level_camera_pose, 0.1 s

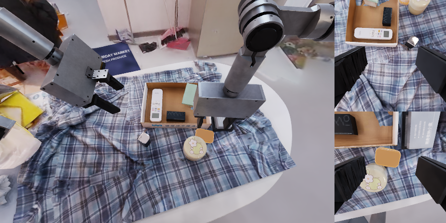R 140 440 215, 0 100 0, 100 0 -6, 72. L -148 373 265, 50 87 1, 2 0 -100, 72. Base. Head 0 60. Camera 537, 0 86 50, 100 0 0
R535610304500600500600500494072 L463593316550587501502500400072 B500500500 E500500

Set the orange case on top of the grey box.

R533612303500600500598500478072
